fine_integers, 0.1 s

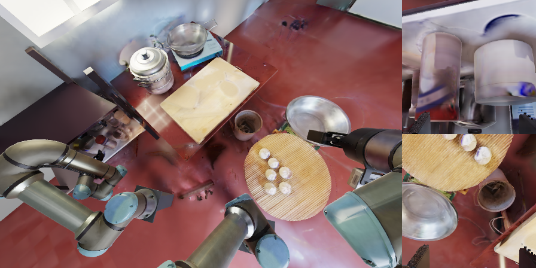R 374 -365 606, 50 -2 -87, 0 100 -2, 87. L 198 783 149, 70 57 -43, -64 77 0, 87. Camera 158 -78 1029, 34 17 -93, 22 -97 -10
37376,-36453,60583,-60,26175,-279,8734,19777,78261,14863,-6940,19242,4315,8709

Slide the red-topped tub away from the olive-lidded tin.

37376,-36453,60585,-61,26175,-280,8737,24089,76358,13415,-6723,19668,4030,8715
